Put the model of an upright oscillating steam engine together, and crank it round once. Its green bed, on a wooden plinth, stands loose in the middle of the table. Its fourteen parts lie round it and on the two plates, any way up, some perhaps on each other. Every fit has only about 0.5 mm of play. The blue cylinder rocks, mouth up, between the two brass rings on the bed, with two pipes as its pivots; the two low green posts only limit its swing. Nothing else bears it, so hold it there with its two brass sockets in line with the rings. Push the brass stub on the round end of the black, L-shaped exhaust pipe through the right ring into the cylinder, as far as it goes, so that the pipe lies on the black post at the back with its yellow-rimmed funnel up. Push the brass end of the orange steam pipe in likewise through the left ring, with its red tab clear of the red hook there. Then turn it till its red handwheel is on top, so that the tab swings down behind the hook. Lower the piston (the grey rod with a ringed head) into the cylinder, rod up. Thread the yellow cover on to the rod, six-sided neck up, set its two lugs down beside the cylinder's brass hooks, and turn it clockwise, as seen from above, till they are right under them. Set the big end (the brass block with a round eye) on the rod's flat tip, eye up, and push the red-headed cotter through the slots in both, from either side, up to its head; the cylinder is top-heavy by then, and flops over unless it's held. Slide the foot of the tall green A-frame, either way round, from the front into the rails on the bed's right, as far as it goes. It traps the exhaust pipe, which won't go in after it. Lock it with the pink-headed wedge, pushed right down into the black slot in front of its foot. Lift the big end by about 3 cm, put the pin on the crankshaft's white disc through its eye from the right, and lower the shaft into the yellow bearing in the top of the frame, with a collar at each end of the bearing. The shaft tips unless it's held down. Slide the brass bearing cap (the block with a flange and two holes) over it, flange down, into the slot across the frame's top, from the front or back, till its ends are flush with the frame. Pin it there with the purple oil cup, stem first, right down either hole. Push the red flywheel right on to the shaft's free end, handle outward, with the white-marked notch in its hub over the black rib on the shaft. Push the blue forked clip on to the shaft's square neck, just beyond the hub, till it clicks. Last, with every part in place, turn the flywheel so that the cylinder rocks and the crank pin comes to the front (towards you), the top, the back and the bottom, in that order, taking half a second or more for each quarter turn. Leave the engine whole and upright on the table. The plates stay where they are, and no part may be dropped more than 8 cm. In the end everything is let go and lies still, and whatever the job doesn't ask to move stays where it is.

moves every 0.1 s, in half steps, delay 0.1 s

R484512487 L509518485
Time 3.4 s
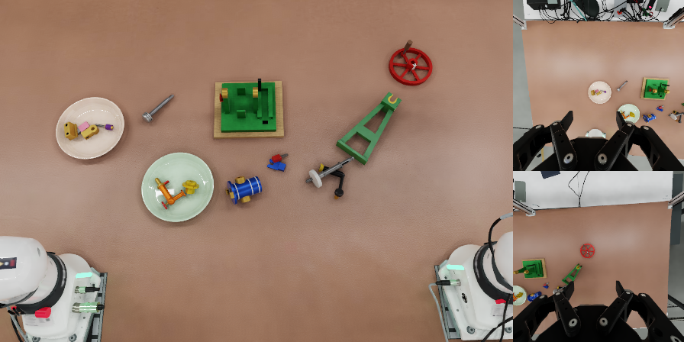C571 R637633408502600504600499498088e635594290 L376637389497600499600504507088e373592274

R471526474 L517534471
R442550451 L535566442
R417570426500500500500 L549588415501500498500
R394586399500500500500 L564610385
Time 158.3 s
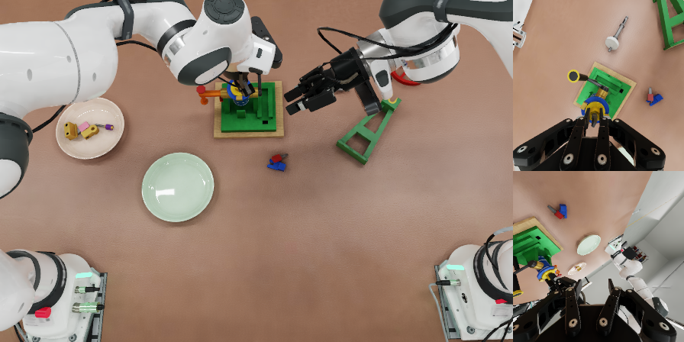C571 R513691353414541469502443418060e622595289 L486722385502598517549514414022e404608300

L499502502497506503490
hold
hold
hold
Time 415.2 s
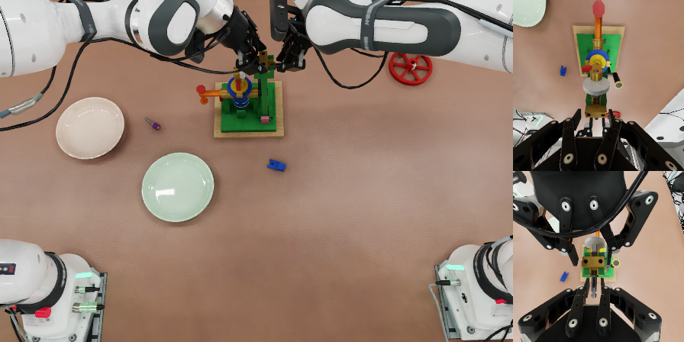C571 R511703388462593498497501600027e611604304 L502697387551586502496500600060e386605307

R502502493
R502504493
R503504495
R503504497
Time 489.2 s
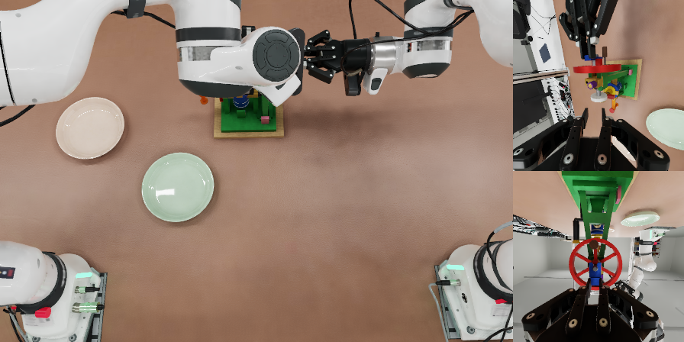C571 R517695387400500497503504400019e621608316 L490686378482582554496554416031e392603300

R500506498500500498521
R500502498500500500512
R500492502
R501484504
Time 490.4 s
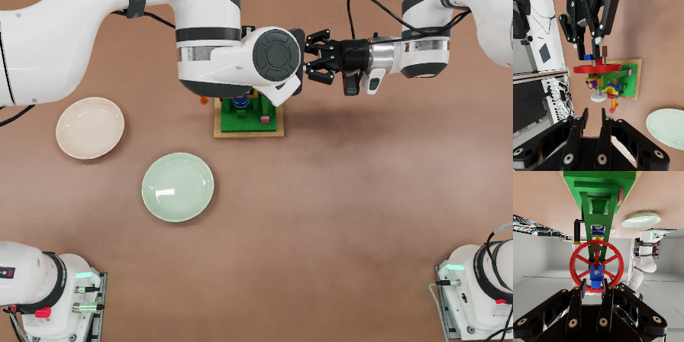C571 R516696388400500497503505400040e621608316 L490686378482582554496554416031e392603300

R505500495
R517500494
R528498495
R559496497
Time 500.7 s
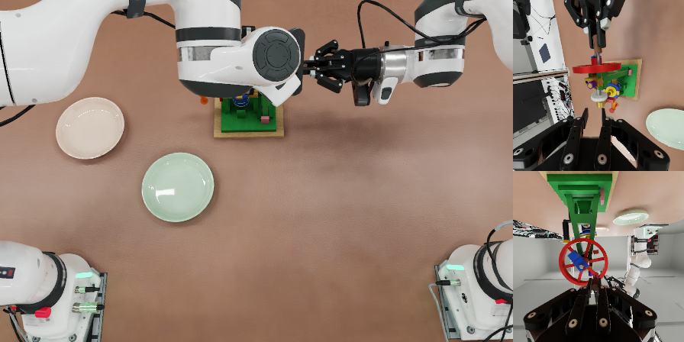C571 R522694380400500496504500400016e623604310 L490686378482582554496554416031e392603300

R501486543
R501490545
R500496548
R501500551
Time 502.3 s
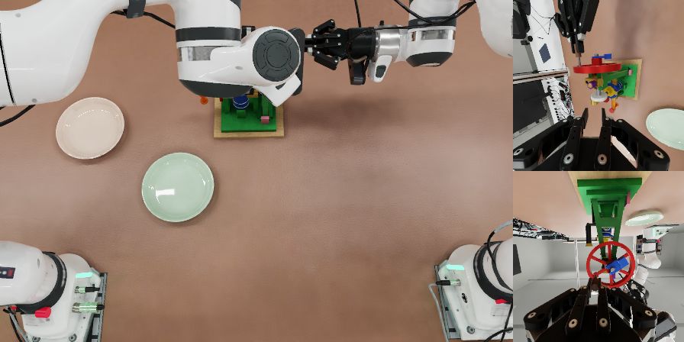C571 R521698398400500498502499400016e622612321 L490686378482582554496554416031e392603300

R501554512
R500554508
R500554500
R499554496
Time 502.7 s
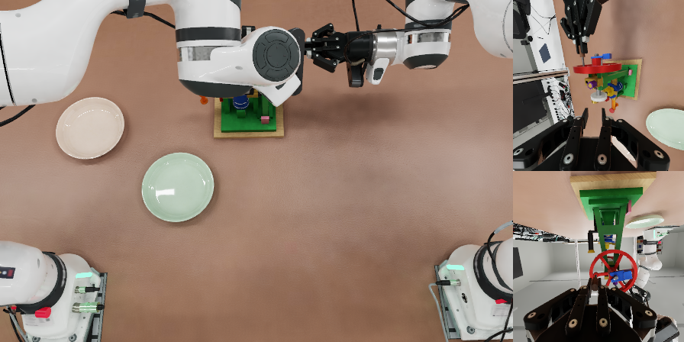C571 R521703399400500498502498400016e622615324 L490686378482582554496554416031e392603300

R499552490
R499548486
R499544480
R498542476
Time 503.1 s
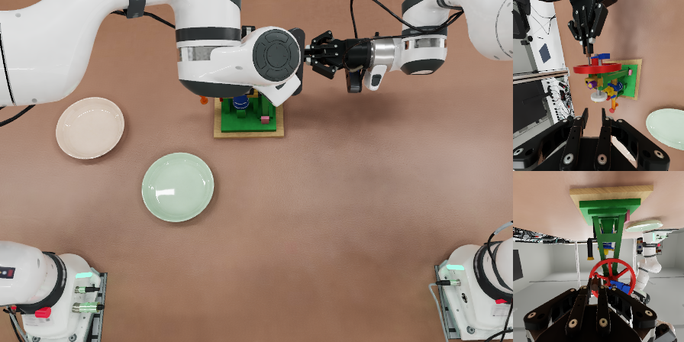C571 R522709398400500498502498400016e621618327 L490686378482582554496554416031e392603300

R498538469
R499536463
R500532459
R499528457
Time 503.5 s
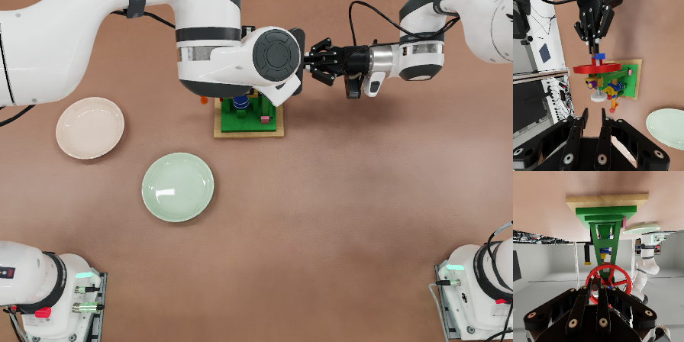C571 R522713395400500497503498400016e621619328 L490686378482582554496554416031e392603300

R499522455
R500516452
R501510456
R502504460504506499490
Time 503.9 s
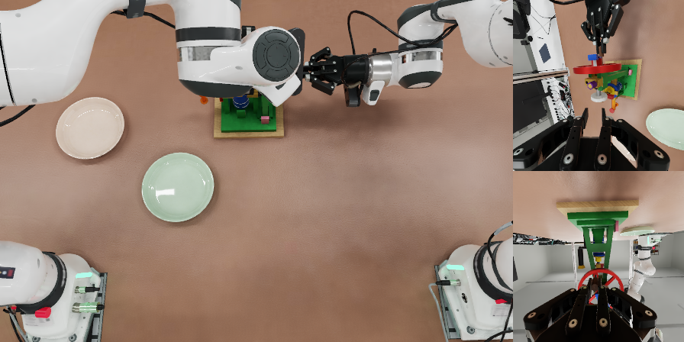C571 R521715390400500496504498400016e621619328 L490686378482582554496554416031e392603300

R502500468504506499490
R504498474504508499490
R501500481504508499490
R503500487504508499490
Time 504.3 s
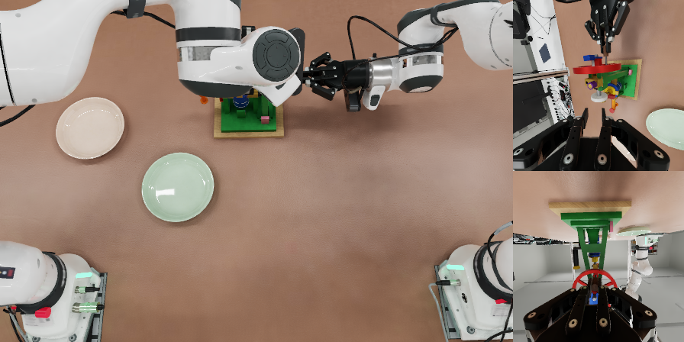C571 R521716386400500495505498400016e621618327 L490686378482582554496554416031e392603300

R501500489502508500490
R502500491502508500490
R500500492502508500490
R500500494504508499490
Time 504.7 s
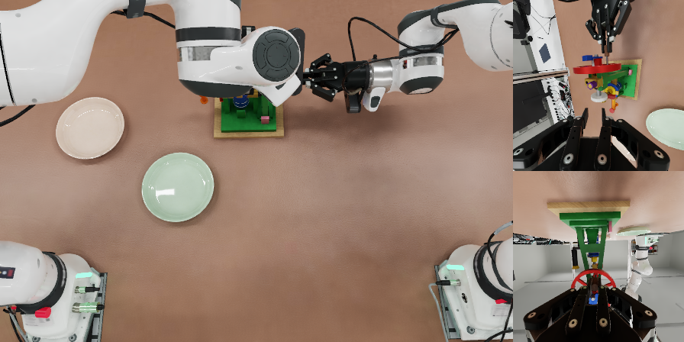C571 R521716386400499496504499400016e621618326 L490686378482582554496554416031e392603300

R501500498501506498490
hold
hold
R501502504
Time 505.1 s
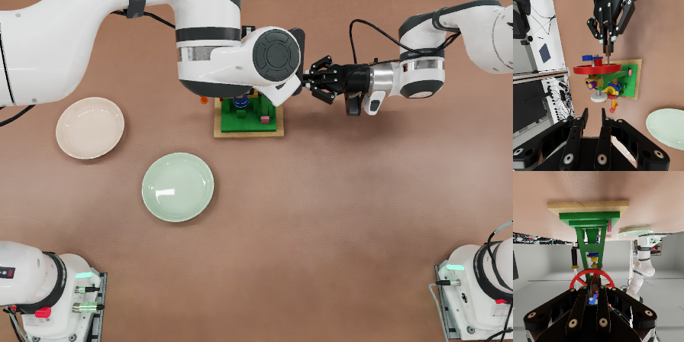C571 R521715385400500498502499400016e621616325 L490686378482582554496554416031e392603300

R501502504
hold
hold
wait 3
R499502502500500502520
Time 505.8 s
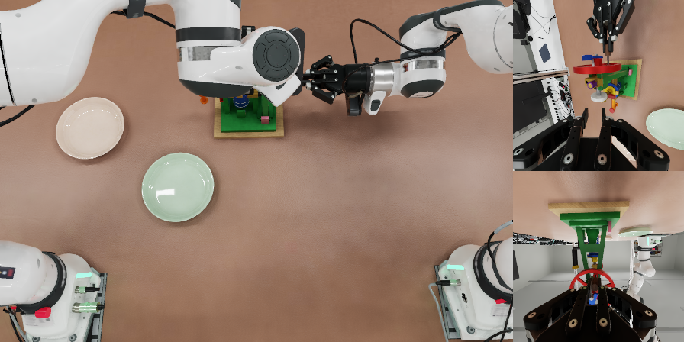C571 R522715385400500499501500400016e621616325 L490686378482582554496554416031e392603300

R499502502500500502520
R499502502500500502520
R498502500500498502510
hold
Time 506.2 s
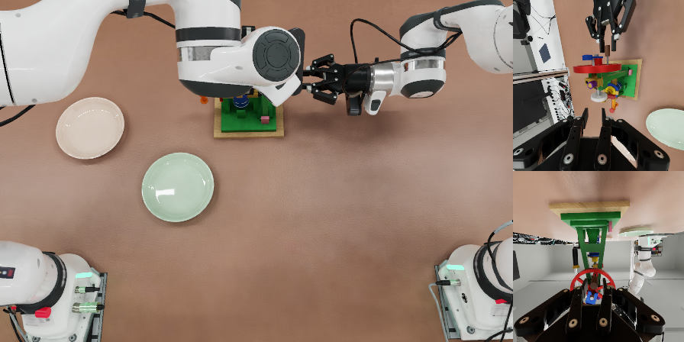C571 R522715385400500499501499400035e621616325 L490686378482582554496554416031e392603300

hold
hold
hold
hold
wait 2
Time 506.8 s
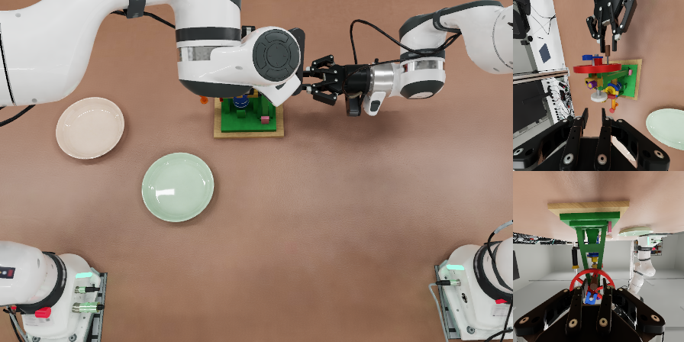C571 R522716385400500499501499400035e621616325 L490686378482582554496554416031e392603300

hold
hold
hold
hold
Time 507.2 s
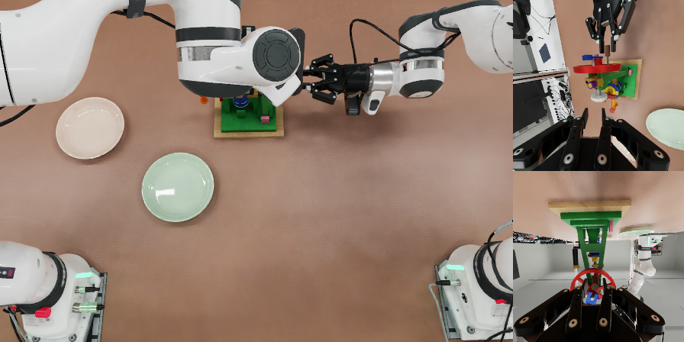C571 R521715385400499499501500400035e621617326 L490686378482582554496554416031e392603300

R520502497
R536502497
R574498500
R607498500
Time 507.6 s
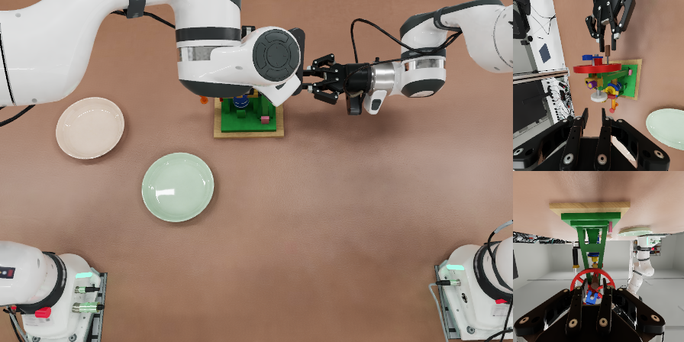C571 R523716385400499498502500400035e623617326 L490686378482582554496554416031e392603300

R631478496
R640458491
R614446486497504497500
R586442480497504495500
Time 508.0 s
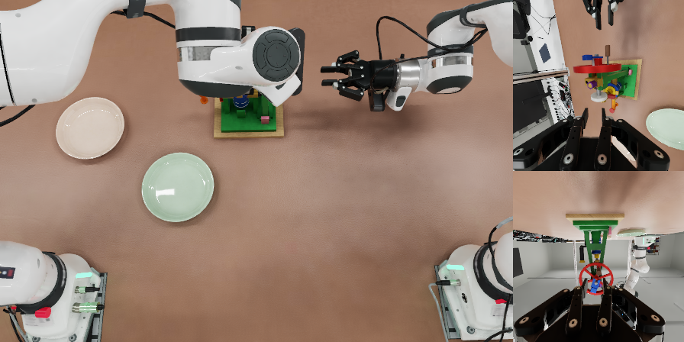C571 R541715388400498497503501400035e629616326 L490686378482582554496554416031e392603300

R545452474496502493500
R519466470496500493500
R505480472495500495500
R504490476495500495500
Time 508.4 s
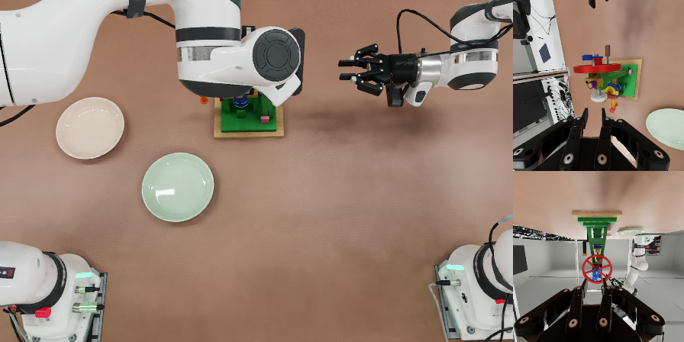C571 R549709388400498498501502400035e632611322 L490686378482582554496554416031e392603300

R503494479495500495500
R504494483495500495500
R502492485
R501492489
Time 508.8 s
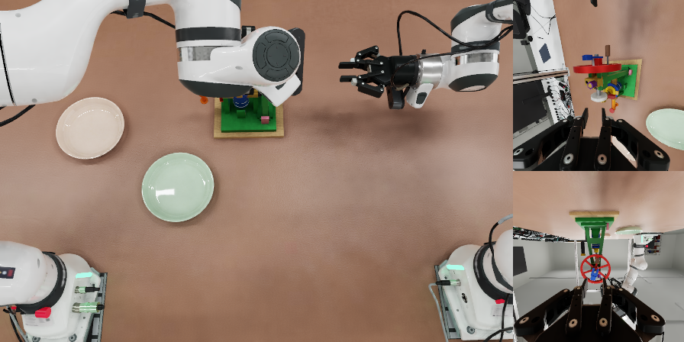C571 R549709386400499498502500400035e632610321 L490686378482582554496554416031e392603300

R503496495
hold
R501506504
R499508504
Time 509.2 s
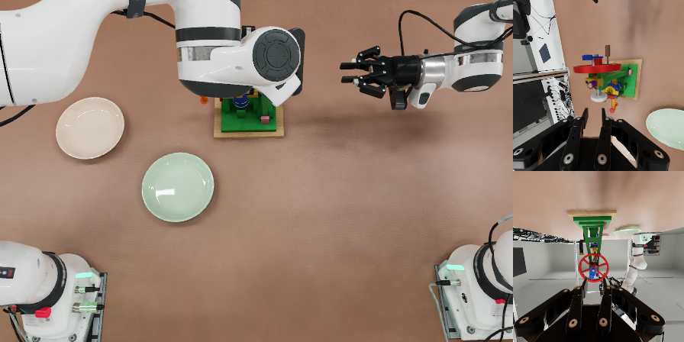C571 R549707384400500498502500400035e632608318 L490686378482582554496554416031e392603300

R499506504
R499506502
R499504502
R499504502
R499504502
R499504502
R499504502
R499504502
R499502504
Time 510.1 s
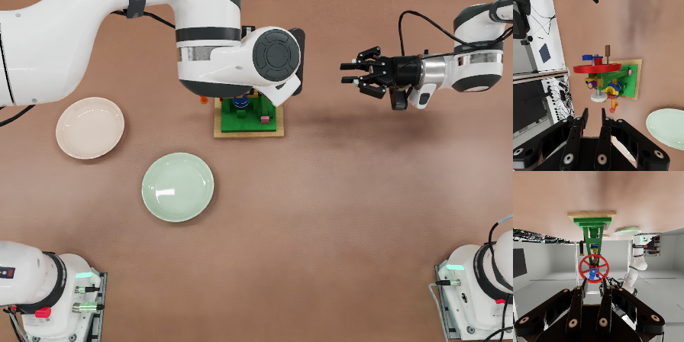C571 R549708384400501498502499400035e632608318 L490686378482582554496554416031e392603300

R499500504
R499498504
R497498505
R497498505
R497498505
R499498504
R499498504
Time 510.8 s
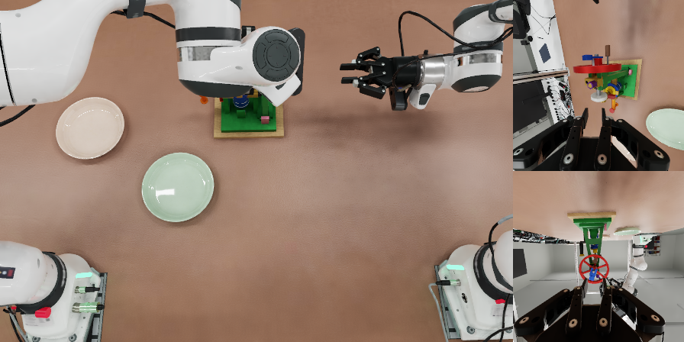C571 R549708385400501498502499400035e632608318 L490686378482582554496554416031e392603300

hold
hold
hold
hold
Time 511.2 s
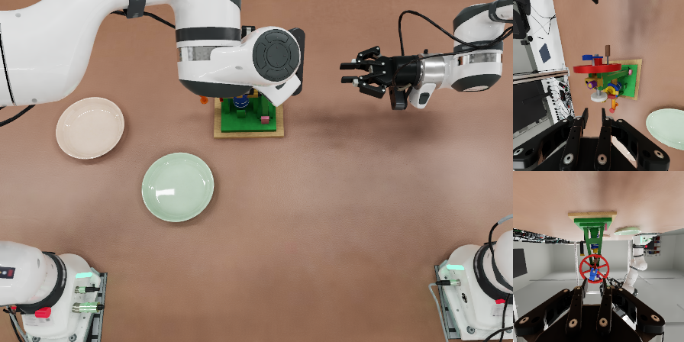C571 R549708385400501498502499400035e632608318 L490686378482582554496554416031e392603300

done
